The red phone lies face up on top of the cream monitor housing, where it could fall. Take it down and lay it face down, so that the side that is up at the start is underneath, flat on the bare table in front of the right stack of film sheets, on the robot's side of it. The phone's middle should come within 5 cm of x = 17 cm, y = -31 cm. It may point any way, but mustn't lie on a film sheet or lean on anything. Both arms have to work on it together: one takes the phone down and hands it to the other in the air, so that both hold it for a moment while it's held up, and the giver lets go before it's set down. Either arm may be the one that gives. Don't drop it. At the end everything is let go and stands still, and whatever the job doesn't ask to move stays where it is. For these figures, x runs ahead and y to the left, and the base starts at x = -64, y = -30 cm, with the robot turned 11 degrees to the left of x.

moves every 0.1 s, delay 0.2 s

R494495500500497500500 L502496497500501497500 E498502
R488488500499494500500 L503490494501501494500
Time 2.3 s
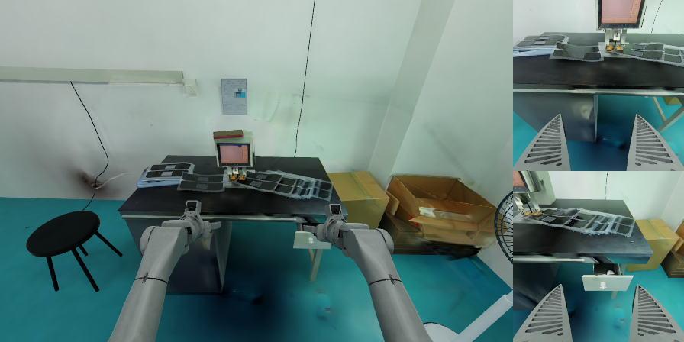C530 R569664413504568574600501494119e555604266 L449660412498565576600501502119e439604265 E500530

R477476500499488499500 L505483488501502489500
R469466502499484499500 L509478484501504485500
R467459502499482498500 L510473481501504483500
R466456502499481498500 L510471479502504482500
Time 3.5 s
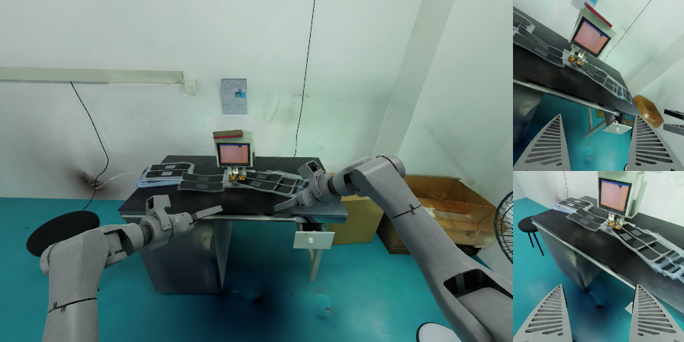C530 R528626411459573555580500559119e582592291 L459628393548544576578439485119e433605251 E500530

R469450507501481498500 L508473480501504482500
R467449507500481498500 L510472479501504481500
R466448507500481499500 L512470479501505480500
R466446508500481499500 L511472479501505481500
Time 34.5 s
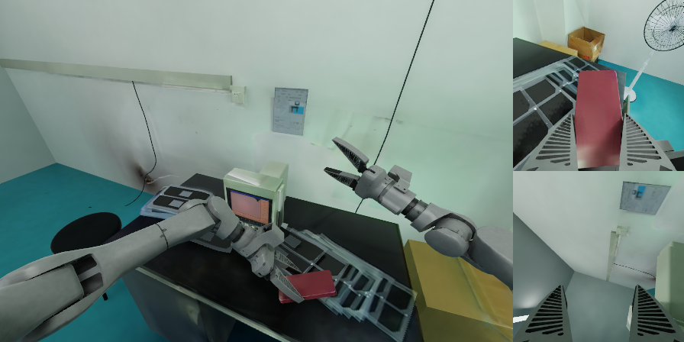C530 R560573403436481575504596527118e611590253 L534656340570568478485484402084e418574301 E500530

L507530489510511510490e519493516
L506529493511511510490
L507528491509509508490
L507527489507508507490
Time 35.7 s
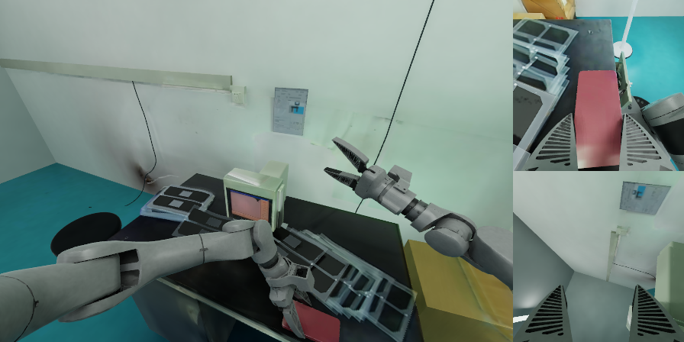C530 R560573403436481575504596527118e611590253 L539680329544588481460500408084e433574309 E500530

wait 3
L501502501
L501503502
L502504503
L501503503
L501503503
L502503504
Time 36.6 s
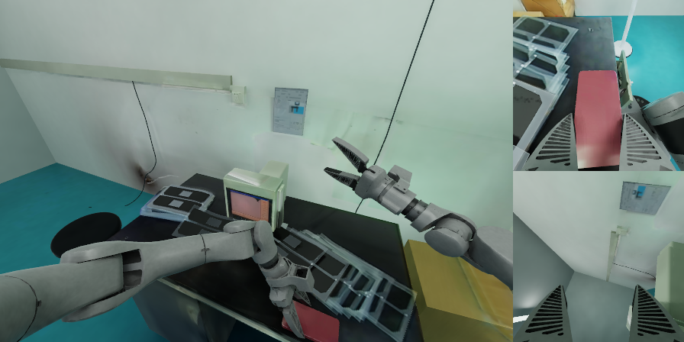C530 R560573403436481575504596527118e611590253 L539682330544588481460500409084e434574309 E500530

L502503504
L502502503
L502503503
L502504504
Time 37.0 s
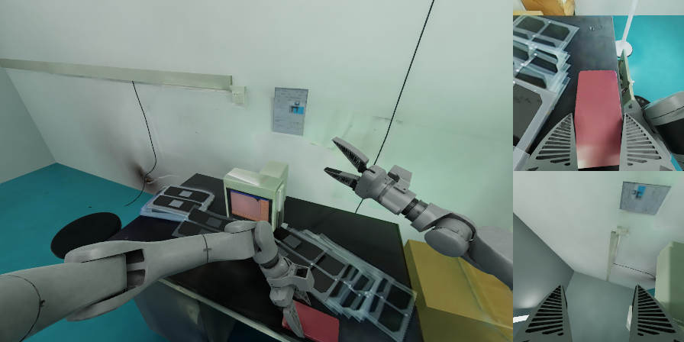C530 R560573403436481575504596527118e611590253 L539683330544588480459500409084e435574310 E500530

L502504505
L502502504
L501501503
L501502502e500496503
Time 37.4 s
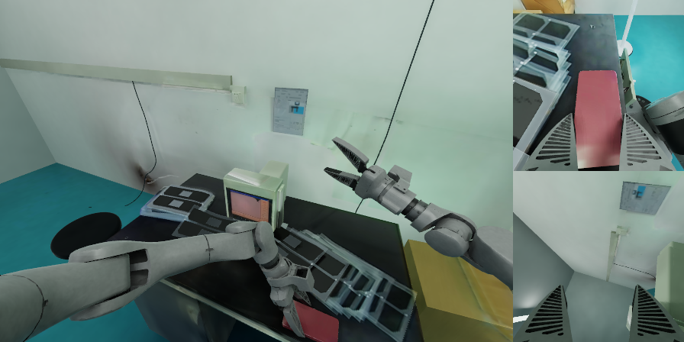C530 R560573403436481575504596527118e611590253 L539684331544588480459500409084e436574310 E500530

L501502502e500496503
L501500503
L501501502
L502501501
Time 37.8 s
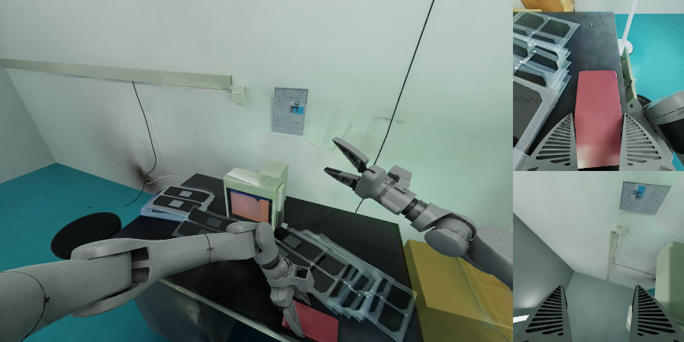C530 R560573403436481575504596527118e611590253 L539685332543588481459500409084e437574311 E500530

L500500500
hold
hold
hold
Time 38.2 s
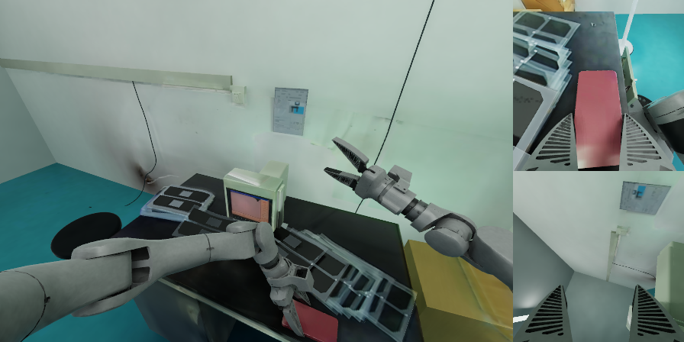C530 R560573403436481575504596527118e611590253 L539685332543588481459500409084e437574311 E500530

hold
L501500499500500500523
L500499499500500500523
L500499500500500500521
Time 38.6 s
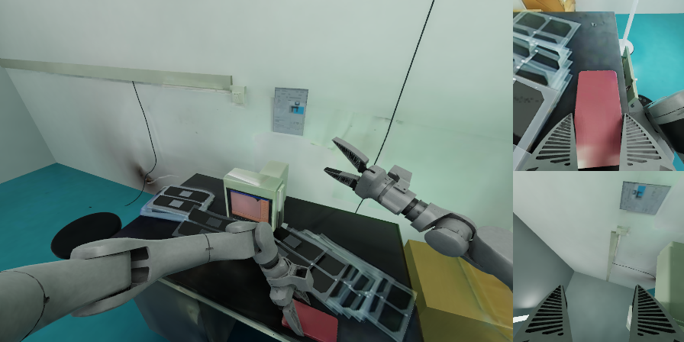C530 R560573403436481575504596527118e611590253 L539685332544588481459501409084e437573311 E500530

hold
L498495501
L498489501
L494475504
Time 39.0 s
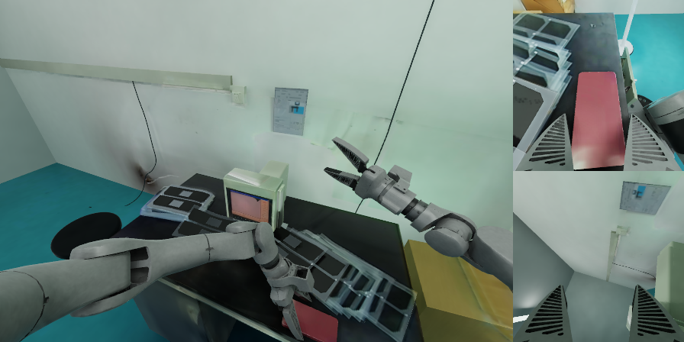C530 R560573403436481575504596527118e611590253 L540685332544588481459501409105e436573311 E500530

L492464507
L488457509
L485454509
L486464509e484476509
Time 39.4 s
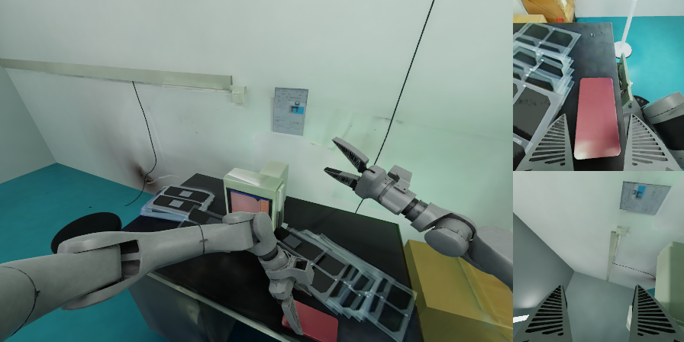C530 R560573403436481575504596527118e611590253 L538674332544588481459500409105e432570312 E500530

L489474508e489477509
L493486509
L497495507
L499500502
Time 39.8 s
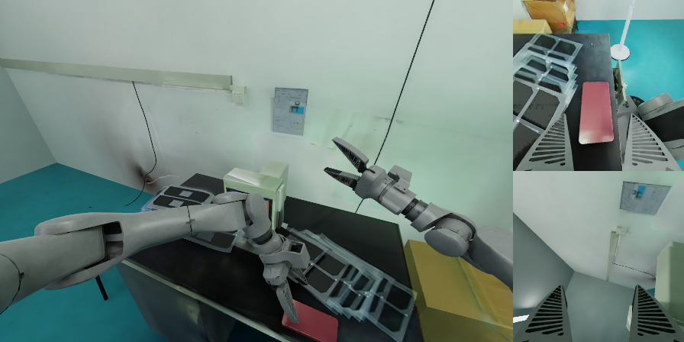C530 R560573403436481575504596527118e611590253 L534661334544588480459500409105e425562314 E500530

hold
hold
hold
hold
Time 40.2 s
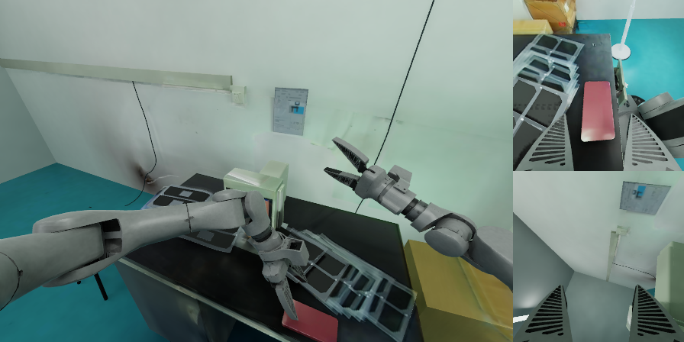C530 R560573403436481575504596527118e611590253 L533661334544588481459501409105e425561314 E500530

hold
hold
hold
hold
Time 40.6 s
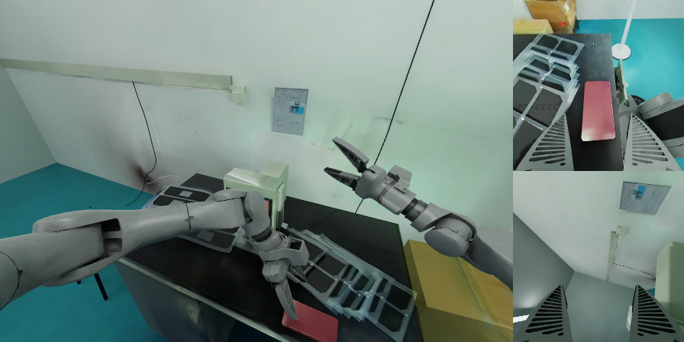C530 R560573403436481575504596527118e611590253 L533661335544588481459501409105e425561314 E500530

hold
hold
hold
hold
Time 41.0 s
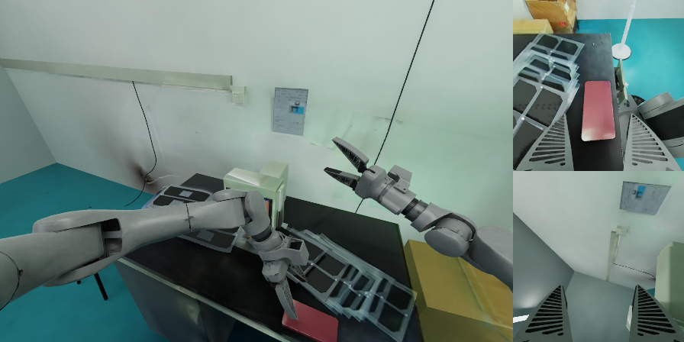C530 R560573403436482575504596527118e611590253 L533661335544588481459501409105e425561314 E500530

done
